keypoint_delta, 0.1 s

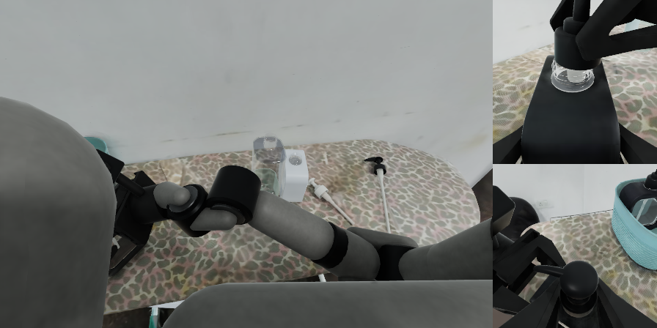R -246 352 220, -93 36 3, 3 2 100, 30. L -265 420 203, 51 23 83, 85 2 -53, 50. Base. Camera 509, 0 72 70, 100 0 0

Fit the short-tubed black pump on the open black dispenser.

R502504500498492532496491473 L500500500491500505509500495 B500500500
